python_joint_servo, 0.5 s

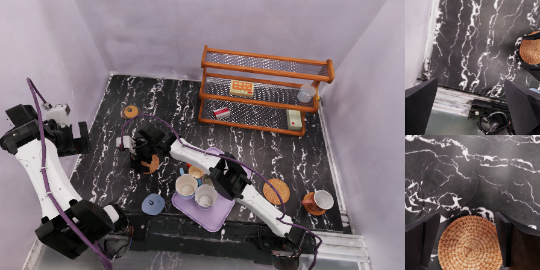R joints 61 157 140 -26 -38 -28, 241 309 39, -26 80 -55, 96 29 -3, 71. L joints 43 69 73 -66 14 24, 199 454 222, 49 13 -86, 27 -96 1, 89. Camera -93 7 893, 50 3 -86, 9 -100 1
right.servo_j([1.071, 2.743, 2.437, -0.450, -0.665, -0.495])
right.gripper.move(0.071)
left.servo_j([0.750, 1.202, 1.268, -1.153, 0.252, 0.411])
left.gripper.move(0.089)

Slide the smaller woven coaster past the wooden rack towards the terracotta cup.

right.servo_j([1.071, 2.729, 2.413, -0.429, -0.661, -0.483])
right.gripper.move(0.072)
left.gripper.move(0.090)
